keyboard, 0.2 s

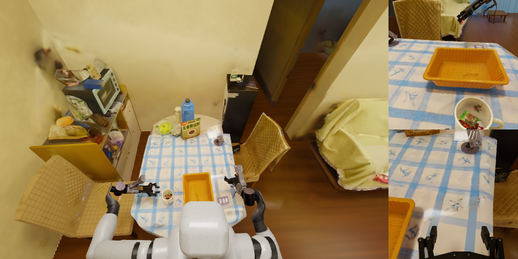R 274 1088 541, -18 59 78, 98 2 21, 71. L -244 1136 466, 85 50 19, 22 -1 -98, 27. Camera 1254, 1 74 68, 100 -1 0

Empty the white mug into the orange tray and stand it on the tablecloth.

L> d7 f1 w1 x2
